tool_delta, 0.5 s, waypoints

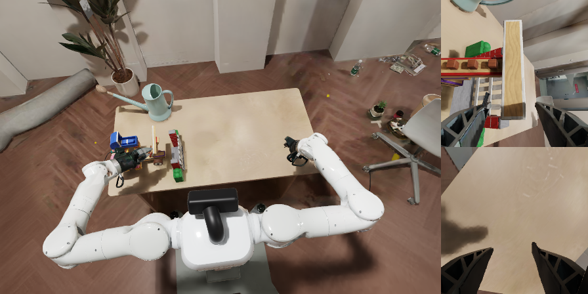R 336 1152 592, -13 91 40, -71 -37 60, 46. L -362 1075 533, 69 38 61, 44 -89 6, 53. Camera 1304, -2 89 46, 100 2 0

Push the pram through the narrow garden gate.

R500500500500500500501 L498499518500499500499
